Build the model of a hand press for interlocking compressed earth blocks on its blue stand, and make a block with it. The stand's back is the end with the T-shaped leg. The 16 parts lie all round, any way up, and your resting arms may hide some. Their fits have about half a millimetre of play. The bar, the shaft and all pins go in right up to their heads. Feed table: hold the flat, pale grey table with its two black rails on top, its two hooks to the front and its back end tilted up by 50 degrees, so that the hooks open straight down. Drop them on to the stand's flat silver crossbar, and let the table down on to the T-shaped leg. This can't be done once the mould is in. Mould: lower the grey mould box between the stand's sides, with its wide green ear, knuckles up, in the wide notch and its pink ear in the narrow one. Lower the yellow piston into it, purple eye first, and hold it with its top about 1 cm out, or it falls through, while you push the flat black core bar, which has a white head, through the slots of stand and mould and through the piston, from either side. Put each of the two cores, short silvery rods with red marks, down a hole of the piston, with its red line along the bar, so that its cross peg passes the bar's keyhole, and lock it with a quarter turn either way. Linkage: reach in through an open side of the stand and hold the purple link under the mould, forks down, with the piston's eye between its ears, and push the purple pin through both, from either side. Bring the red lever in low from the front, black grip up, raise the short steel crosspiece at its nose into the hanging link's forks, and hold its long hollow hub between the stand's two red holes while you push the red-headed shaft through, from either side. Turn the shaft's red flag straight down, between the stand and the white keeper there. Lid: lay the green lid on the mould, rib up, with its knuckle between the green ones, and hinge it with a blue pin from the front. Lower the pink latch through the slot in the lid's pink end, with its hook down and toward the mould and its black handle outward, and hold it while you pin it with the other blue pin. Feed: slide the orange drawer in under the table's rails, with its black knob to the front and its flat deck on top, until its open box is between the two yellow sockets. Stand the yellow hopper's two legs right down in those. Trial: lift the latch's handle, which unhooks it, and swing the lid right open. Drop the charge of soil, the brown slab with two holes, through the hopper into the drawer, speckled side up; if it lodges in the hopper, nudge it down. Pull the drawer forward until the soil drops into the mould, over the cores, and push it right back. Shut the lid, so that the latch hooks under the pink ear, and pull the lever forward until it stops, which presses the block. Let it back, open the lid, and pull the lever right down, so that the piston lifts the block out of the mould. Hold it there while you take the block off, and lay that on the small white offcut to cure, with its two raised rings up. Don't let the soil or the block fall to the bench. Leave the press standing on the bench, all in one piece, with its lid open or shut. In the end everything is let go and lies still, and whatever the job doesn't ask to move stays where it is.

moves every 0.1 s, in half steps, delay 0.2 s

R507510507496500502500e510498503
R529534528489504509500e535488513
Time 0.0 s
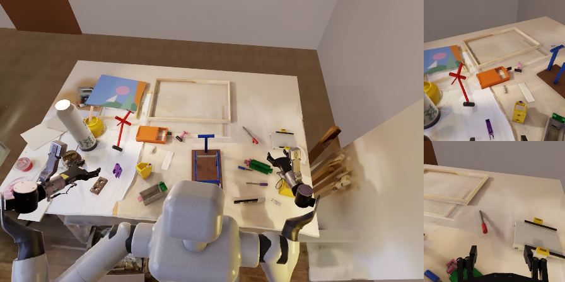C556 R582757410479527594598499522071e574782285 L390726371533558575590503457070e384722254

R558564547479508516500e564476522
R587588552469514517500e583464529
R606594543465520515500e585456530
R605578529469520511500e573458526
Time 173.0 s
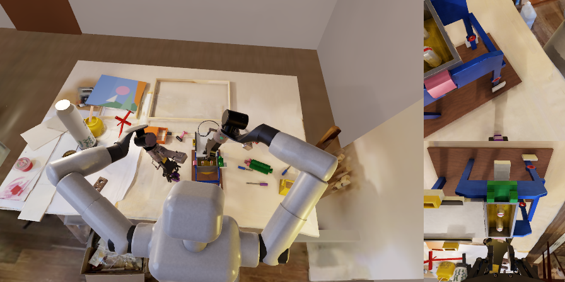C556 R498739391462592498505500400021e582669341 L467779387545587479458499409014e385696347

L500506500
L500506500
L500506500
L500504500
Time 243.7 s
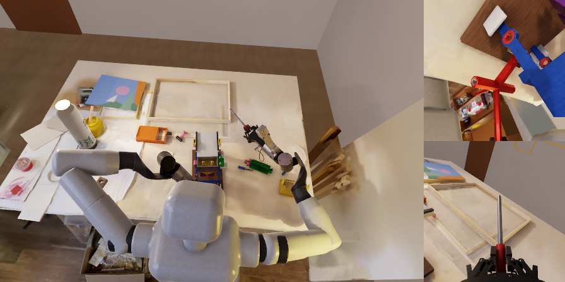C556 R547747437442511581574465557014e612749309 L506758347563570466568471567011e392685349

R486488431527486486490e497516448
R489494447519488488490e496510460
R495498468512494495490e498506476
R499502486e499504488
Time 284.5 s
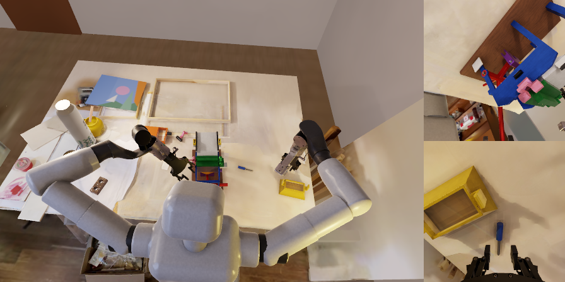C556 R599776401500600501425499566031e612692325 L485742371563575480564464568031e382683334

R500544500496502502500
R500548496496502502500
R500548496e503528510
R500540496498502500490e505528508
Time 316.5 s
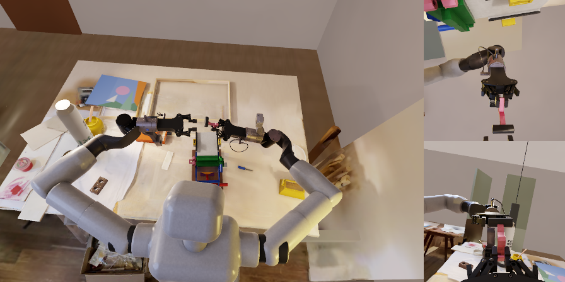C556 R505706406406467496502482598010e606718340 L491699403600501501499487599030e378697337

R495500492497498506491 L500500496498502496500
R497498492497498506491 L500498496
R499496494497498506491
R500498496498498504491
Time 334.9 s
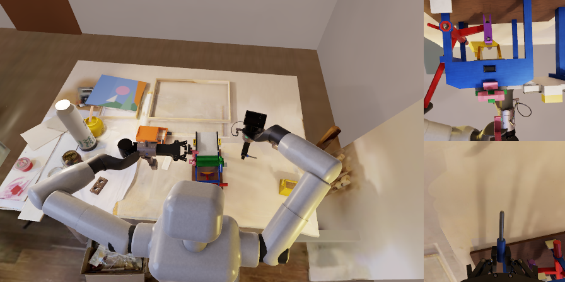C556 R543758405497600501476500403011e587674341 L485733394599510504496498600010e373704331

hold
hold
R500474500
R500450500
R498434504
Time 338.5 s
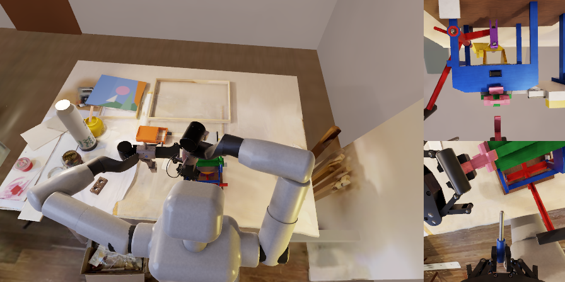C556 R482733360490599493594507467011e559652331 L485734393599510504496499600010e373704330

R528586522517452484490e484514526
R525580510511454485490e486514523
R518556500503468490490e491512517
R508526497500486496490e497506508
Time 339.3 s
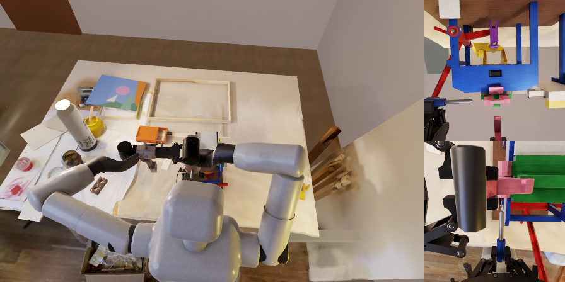C556 R487750365500600505600500504011e556655335 L485734393599510504496500600010e373704330

L500502500
L500506500
L500508500
L500508500500500502491
L498508500
L498506502e498512498
L498508502e498514498
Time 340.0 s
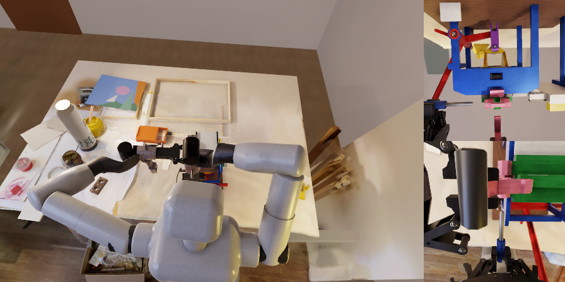C556 R488751365500600505600500504011e556655336 L485735393599510504496500600010e373705330

L496506502
L496504502
L498498504
L498498504
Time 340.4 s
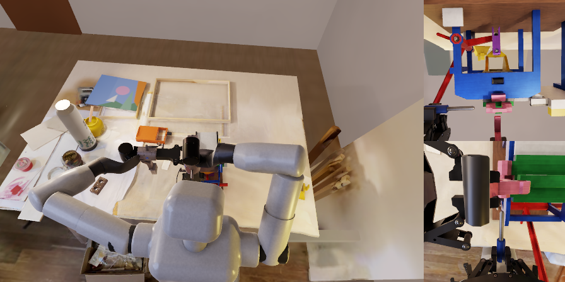C556 R488751365500600505600500504011e556655336 L485737392599511503497500600010e373706330

L498498504
L498498504
L498498504
L498496502
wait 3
L498500502
hold
L498504502
L498506500
L498508500
L498510500
L498512500
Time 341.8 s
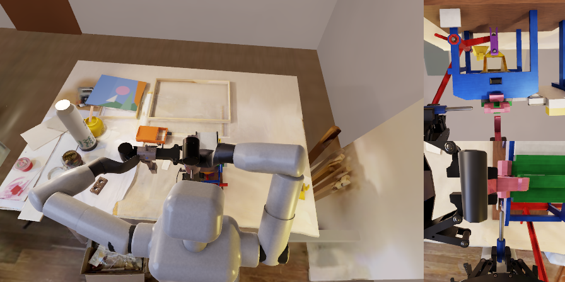C556 R488751365500600505600500504011e556655336 L485737393599510504497499600010e373707330

L498510500
L498510500
L498510500
L500512498
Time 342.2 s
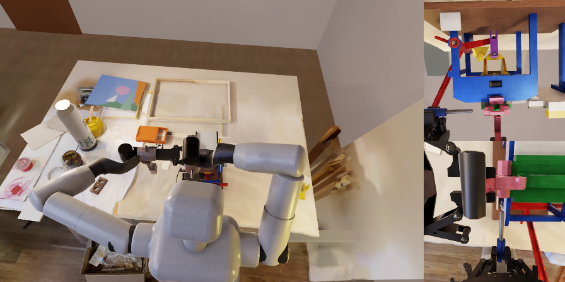C556 R488751365500600505600500504011e556655336 L485738393599510504496499600010e373707331

L500512498
L498510500
L498508500
L498508500
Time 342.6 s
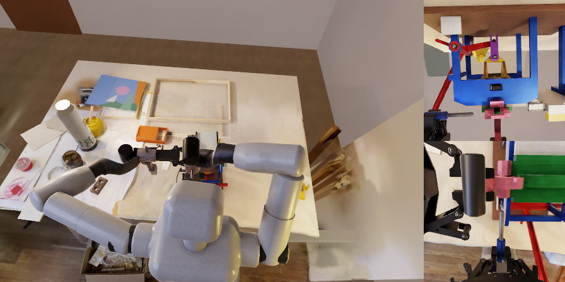C556 R488751365500600505600500504011e556655336 L485740393599510504496499600010e373707331

L498510500
L498510498
L498510498
L498510498
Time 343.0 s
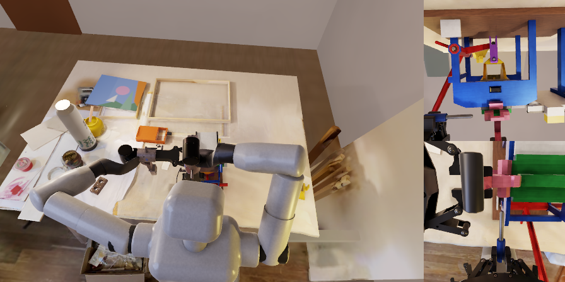C556 R488751365500600505600500504011e556655336 L484741393599510504496499600010e373707331

L498510500
L498510500
L498510498
L498510498
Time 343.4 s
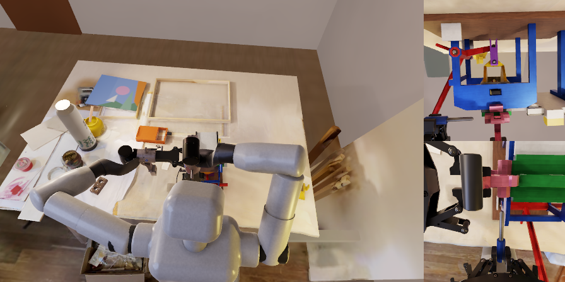C556 R488751365500600505600500504011e556655336 L484742393599510504496499600010e373707331

L498510498
L496510498
L498508500
L498508500
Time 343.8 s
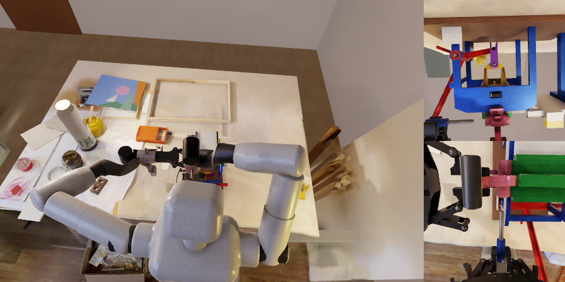C556 R488751365500600505600500504011e556655336 L484743393599510504496499600010e373708331

L498510498
L498510498
L496510500
L496510500
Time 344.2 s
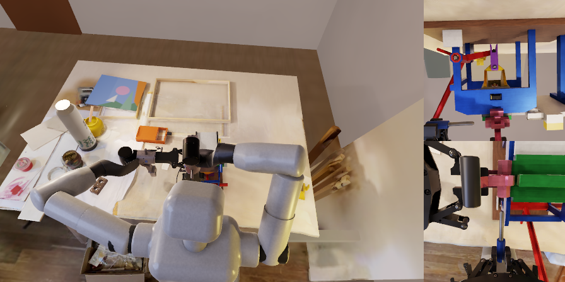C556 R488751365500600505600500504011e556655336 L483744393599510504496499600010e373708331

L498512498
L500512498e498510498
L500510498
L498506500
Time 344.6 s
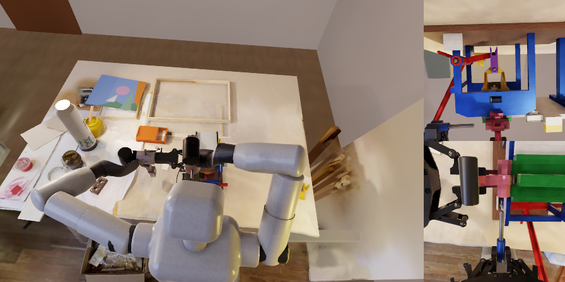C556 R488751365500600505600500504011e556655336 L483746393599510504497499600010e373708331

L498504502
hold
hold
hold
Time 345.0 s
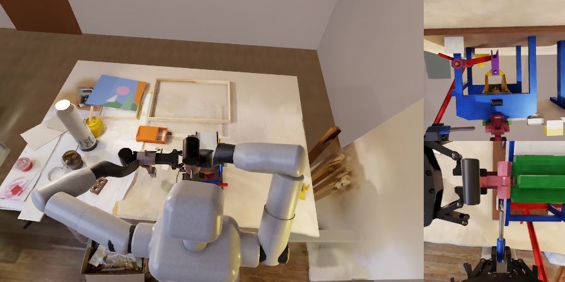C556 R488751365500600505600500504011e556655336 L483747393599510503497500600010e373709331

hold
hold
hold
L498500498
hold
hold
hold
hold
hold
L500500500
L500498500
hold
hold
hold
hold
L502500500
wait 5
R500500504
R501500508
R501500512e487488485
R501500514502500500490e482486484
R502496518
R501496514
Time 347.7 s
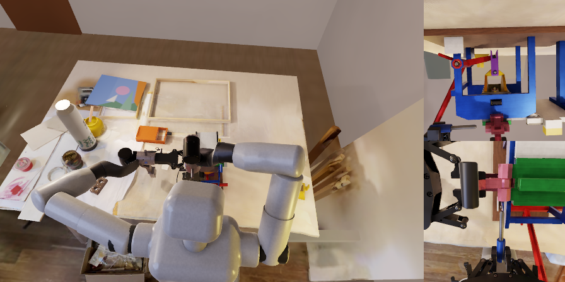C556 R488751366500600504600500504011e555655335 L482747393599510504496500600010e373709331

R499498512
R501500506
Re493496495
Re493496493
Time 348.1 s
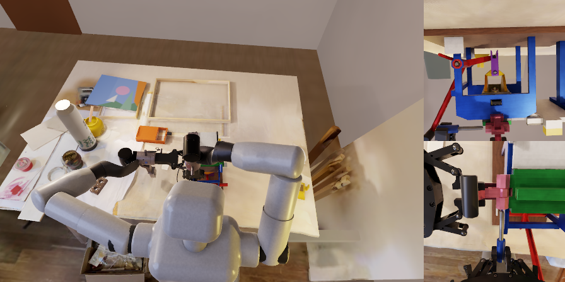C556 R488751369500600505600500504011e554654334 L483747393599510504496500600010e373709331

hold
hold
hold
hold
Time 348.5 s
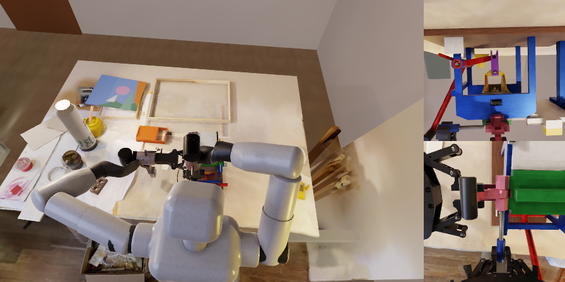C556 R488751369500600505600499504011e553654334 L483747393599510504496500600010e373709331

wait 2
R498500502
R498500504
R499500506
R501500510
R501502512
R501502514
R501502514
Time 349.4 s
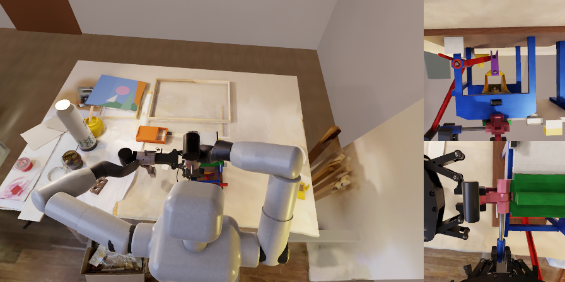C556 R487750370500600506600500504011e553654334 L483747393599510504496500600010e373709331

R501502512
R501502512e490498499
R499502514e488498497
R501502512
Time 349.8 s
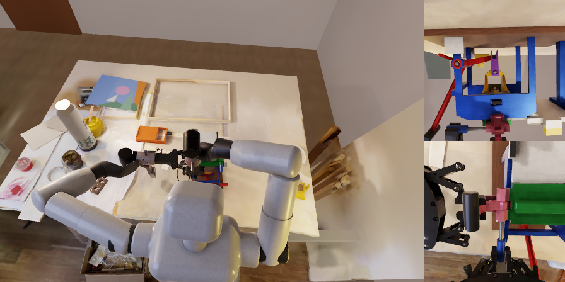C556 R487750373500600506600500504011e552654335 L483747393599510504496500600010e373709331

R501502512
R501502514
R501502512
R501502512
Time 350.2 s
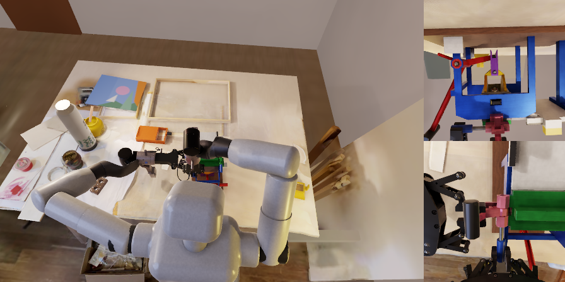C556 R487750375500600505600500504011e551654335 L483747393599510504496500600010e373709331

R499502514
R499502512
R501502512
R501502512
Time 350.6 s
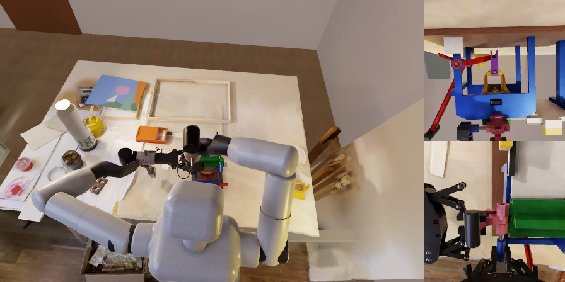C556 R487750378500600506600500504011e550655336 L483747393599510504496500600010e373709331

R501502512e490500499
R501502510e490498497
R501502510
R501502506
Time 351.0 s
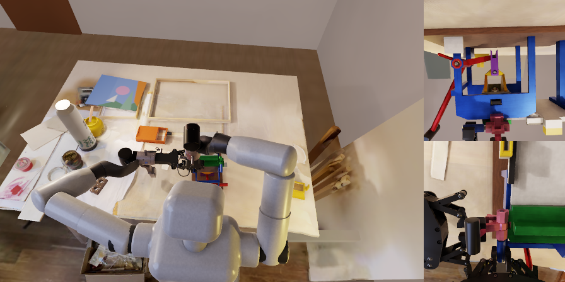C556 R487750380500600505600500504011e549656336 L483747393599510504496500600010e373709331

hold
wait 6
R500502504500502500519 L500498500500500500521
R500502504500502500519 L500498500500500500521
R500502502500502500516 L500500500500500500518
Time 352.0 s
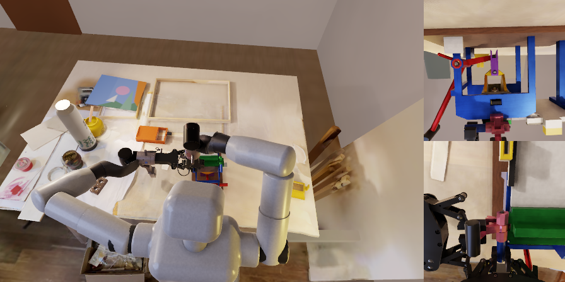C556 R487750380500600505600500504012e548655336 L483747393599510504496500600011e373709331

L500500502500500500505
hold
hold
L498498504
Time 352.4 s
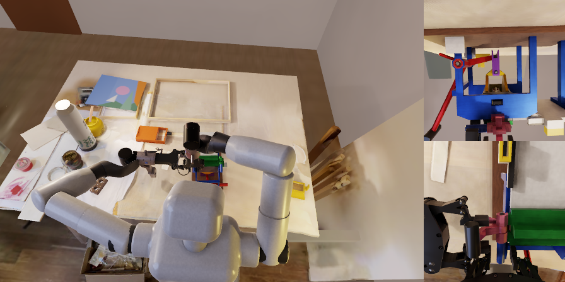C556 R487750381500600505600500504028e548656336 L483747392599510503497500600030e373709331

L498498504
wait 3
L472498503e493496485
L424492501e484490459
L410492502e482490451
L448494507e489496471
L486496503
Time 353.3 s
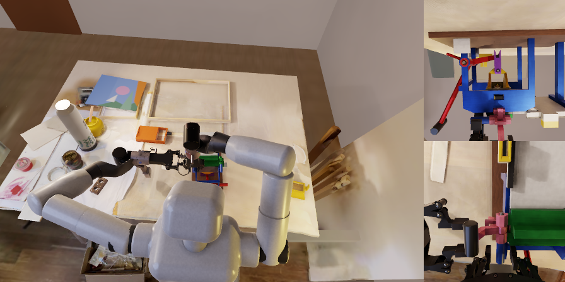C556 R487751381500600505600500503028e548656336 L474746392599510502498500600030e371708328

hold
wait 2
R500474500e505494491
R502426496e510482477
R498408498e513478469
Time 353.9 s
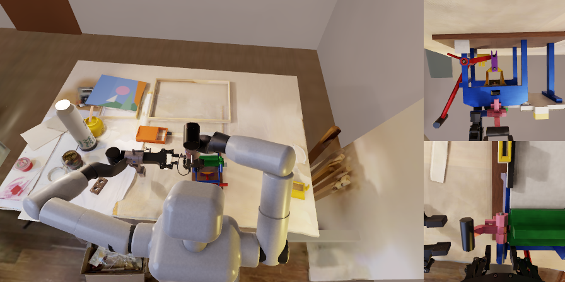C556 R487750380501600505600499503028e548655336 L470745392599510503497500600030e370708325

R496442504e508486479
R496482502
R498496500
R500496502
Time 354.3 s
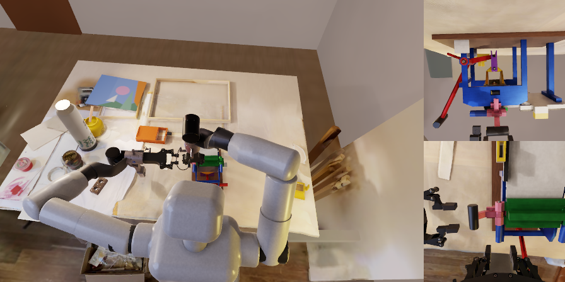C556 R487739380500600505600499503028e550653333 L470745392599510503497500600030e370708325

R500496502
R500496502
R500496502
R500496502
R500496502
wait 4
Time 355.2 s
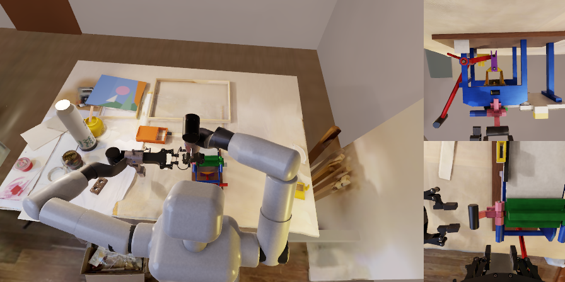C556 R487738380500600505600500503028e550653333 L470745392599510503497500600030e370708325

L500476500
L500450500
L500434500
L500434500
L500460500
L502484500e497510494
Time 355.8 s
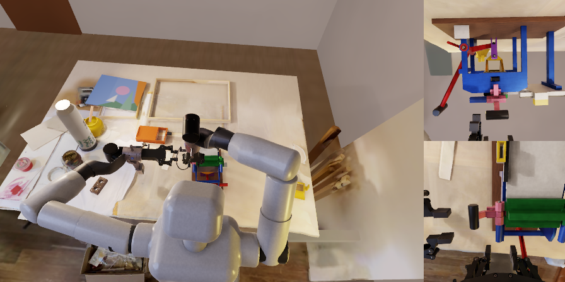C556 R487738380500600505600500503028e550653332 L470736392599511503497500600030e369708322

Le498510496
hold
L500504500
hold
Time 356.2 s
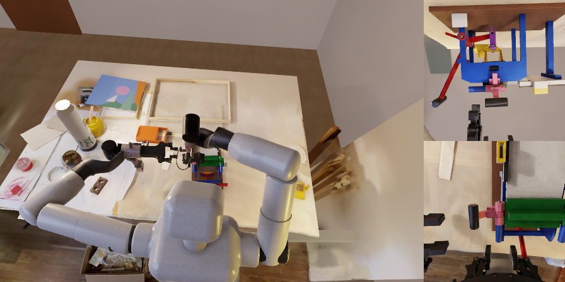C556 R487738380500600505600500503028e550653332 L470732392599510503497499600030e369709321

hold
L500502504498498500500e500500500
L503502514496494500500e500500502
L507498528496488498500e503498506
L512498539494484499500e503494510
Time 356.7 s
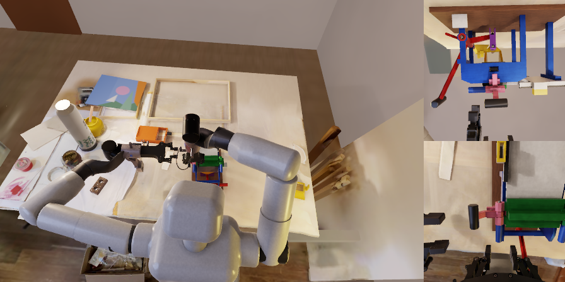C556 R487738380500600505600500503028e550653332 L470733393599510504495500600030e369709321

L515500551490480499500e505492516
L516502561488474497500e506492518
L512506569488470499500e508492519
L511514573486468501500e508492521
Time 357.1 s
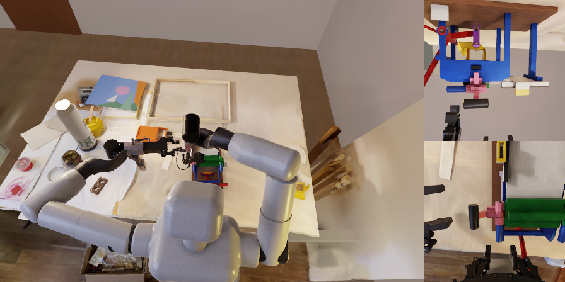C556 R487738380500600505600500503028e550653332 L472732403598509518481505598030e370708323

L507520578482464502500e510490525
L501528578480462502500e513490527
L495538577480462506500e513490529
L489548573479462510500e515490531
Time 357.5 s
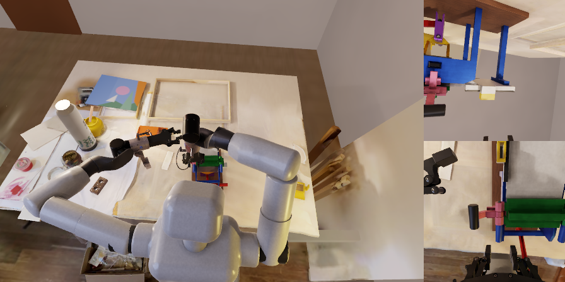C556 R487738380500600505600500503028e550653332 L472734420590512542457515589030e371706327

L484556568477460512500e515490531
L479560558477460512500e517490531
L474566547477462514500e517490531
L467572537476464518500e517490529
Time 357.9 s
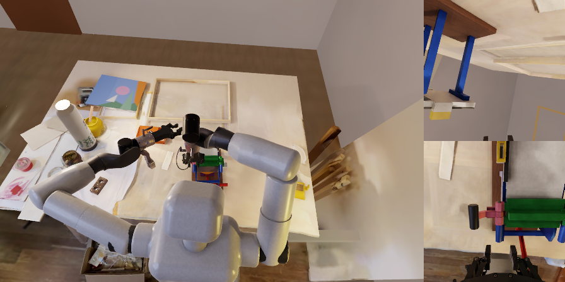C556 R487738380500600505600500503028e550653332 L468744435572526564431524568030e374704332

L462576526476466520500e517492529
L461572516478468522500e516492527
L460568506478470524500e518492526
L461564495478472524500e516494525
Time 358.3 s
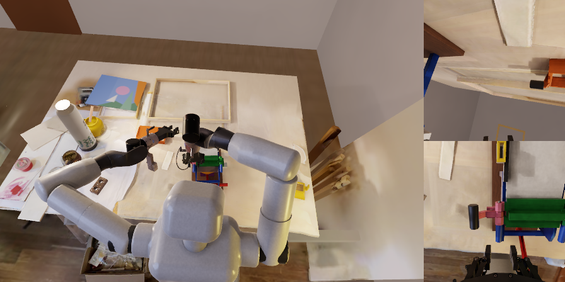C556 R487738380500600505600500503028e550653332 L460757443548545575412523543030e377703338

L463556489482476522500e516494523
L465550485484480520500e514494519
L466544483484482520500e514496517
L472536482486486519500e513496515
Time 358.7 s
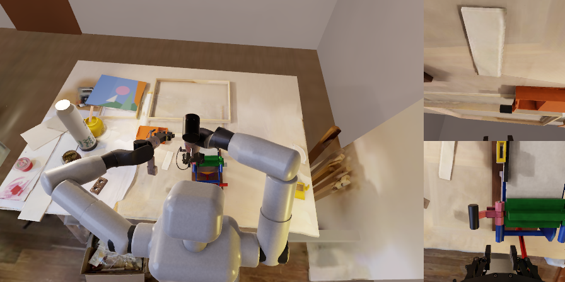C556 R487738380500600505600500503028e550653332 L452768443527560576404514523030e380702342

L480526484489490515500e511496513
L485518487493492511500e507498509
L491514491495496507500e505500506
L499508494e502500504
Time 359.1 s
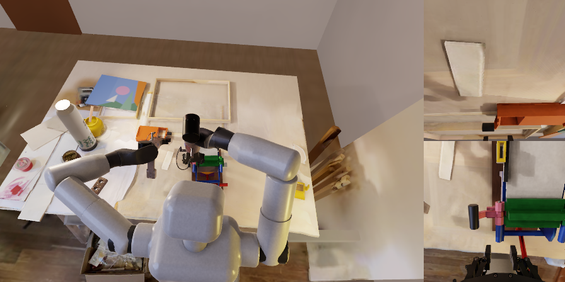C556 R487738380500600505600500503028e550653332 L444775440509569571401502510030e382701345

L502504498
hold
hold
hold
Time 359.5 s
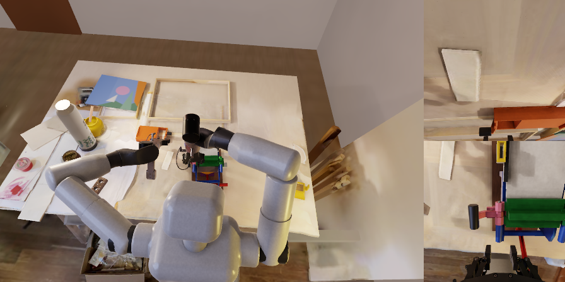C556 R487738380500600505600500503028e550653332 L444776439507571570400500509030e382701345

L502508504
L503512508
L501516516
L502520520502498500500
L500522522
L502524520
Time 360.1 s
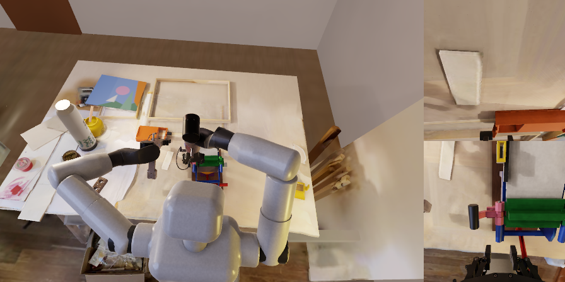C556 R487738380500600505600500503028e550653332 L444779441507571570400500509030e384701347

L500524520
L500522518
L500522518
L500520518
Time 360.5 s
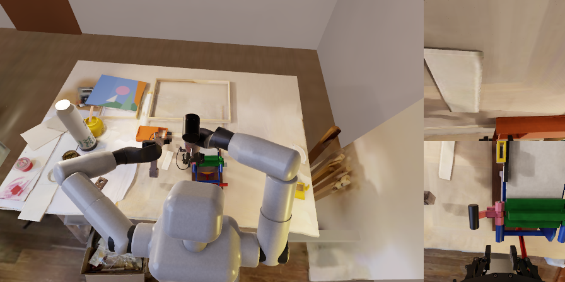C556 R487738380500600505600500503028e550653332 L445783445507570571400501509030e387703350

L499516512500498502487
L499510508500498502487
L498506504500500502490
L498504502
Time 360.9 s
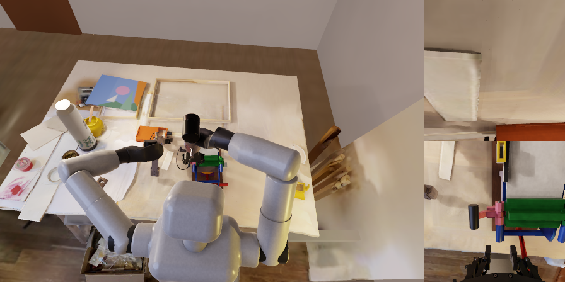C556 R487738380500600505600500503028e550653332 L445786448506570571400500508023e389704353

L498502500500500500483
L498502500500500500483
L498502500500500500491
L498502500500500500495
